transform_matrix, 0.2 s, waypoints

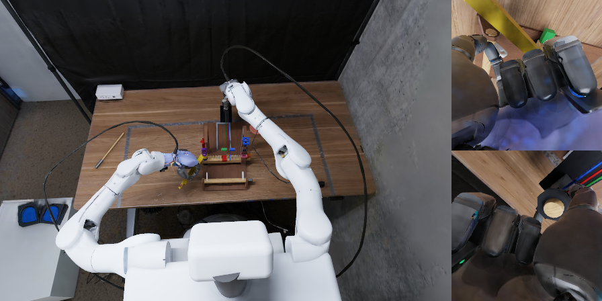R 754 -34 217, -1 -23 -97, -100 2 1, 48, tips -66 -138 238, -64 -198 238, -27 -148 136, -6 -149 133, 15 -156 127. L 400 135 133, -25 -4 -97, 82 -54 -19, 0, tips -45 169 221, -48 175 224, -23 156 128, -5 159 123, 14 165 116. Camera -113 17 1304, 48 -2 -87, -4 -100 0
right matrix: -0.017 -1.000 -0.013 0.754 -0.974 0.019 -0.226 -0.034 0.226 0.009 -0.974 0.217; gripper: 0.048; thumb: -0.066 -0.138 0.238; index: -0.064 -0.198 0.238; middle: -0.027 -0.148 0.136; ring: -0.006 -0.149 0.133; little: 0.015 -0.156 0.127
left matrix: 0.516 0.820 -0.249 0.400 0.841 -0.540 -0.038 0.135 -0.166 -0.190 -0.968 0.133; gripper: 0.000; thumb: -0.045 0.169 0.221; index: -0.048 0.175 0.224; middle: -0.023 0.156 0.128; ring: -0.005 0.159 0.123; little: 0.014 0.165 0.116

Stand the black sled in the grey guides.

right matrix: -0.019 -1.000 -0.001 0.745 -0.973 0.019 -0.232 -0.026 0.232 -0.003 -0.973 0.196; gripper: 0.000; middle: -0.027 -0.148 0.137
left index: -0.047 0.174 0.223; ring: -0.004 0.159 0.124
